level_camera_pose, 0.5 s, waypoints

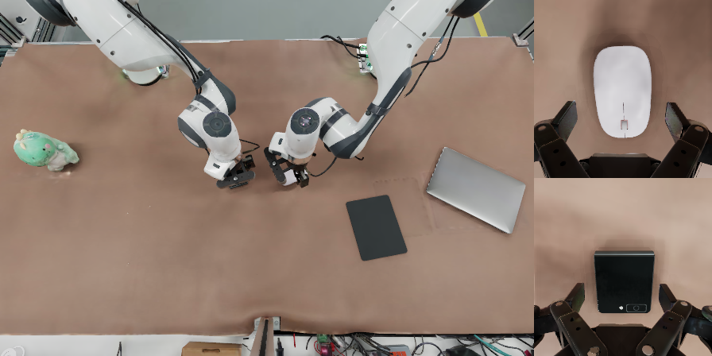R -133 905 336, 0 100 1, -95 0 -30, 84. L 83 899 341, 0 100 0, -42 0 91, 85. Camera 938, -2 94 33, 100 2 0
R467726334500600501405500470084 L521725335500600500458500591085

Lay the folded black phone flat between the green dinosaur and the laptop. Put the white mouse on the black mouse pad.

R466733334500600500405500470084 L520732335500600500457500590085
